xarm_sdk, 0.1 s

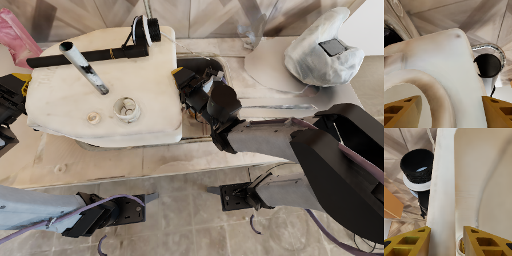R 359 -5 181, 81 59 1, 1 0 -100, 25. L 374 399 158, 83 -55 -4, -8 -19 98, 51. Camera 53 -1 555, 34 -9 -93, -11 -99 6
right.set_servo_cartesian([358.6, -4.9, 180.9, -89.6, -0.6, -54.0])
right.set_gripper_position(225)
left.set_servo_cartesian([374.5, 399.3, 157.5, 92.2, -11.7, 55.9])
left.set_gripper_position(465)

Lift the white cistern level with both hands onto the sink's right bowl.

right.set_servo_cartesian([361.1, -44.9, 183.3, -90.1, 1.1, -53.1])
right.set_gripper_position(0)
left.set_servo_cartesian([375.3, 349.0, 155.6, 92.2, -10.7, 53.3])
left.set_gripper_position(451)
